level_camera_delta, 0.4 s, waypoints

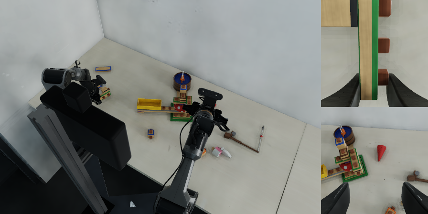R 168 804 606, 21 63 75, 93 11 -35, 57. L -360 1133 917, 11 99 7, 61 -1 -80, 26. Camera 1176, -1 79 61, 100 1 0

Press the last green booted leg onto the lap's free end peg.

R500500500500500500501 L499495502500500501474
